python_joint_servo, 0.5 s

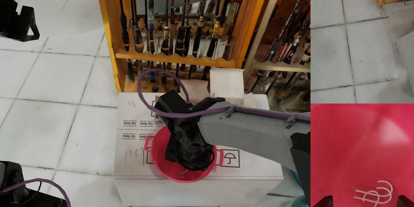R joints 54 106 63 -42 6 55, 215 -48 37, 14 2 -99, -4 -100 -3, 43. L joints 13 74 90 -78 5 11, 275 362 313, 48 2 -88, 2 -100 -2, 90. Camera -73 -47 676, 56 16 -82, 27 -96 0
right.servo_j([0.935, 1.853, 1.108, -0.727, 0.096, 0.967])
right.gripper.move(0.043)
left.servo_j([0.235, 1.293, 1.575, -1.361, 0.087, 0.196])
left.gripper.move(0.090)

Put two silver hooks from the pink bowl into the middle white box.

right.servo_j([0.923, 1.863, 1.109, -0.723, 0.067, 0.950])
right.gripper.move(0.042)
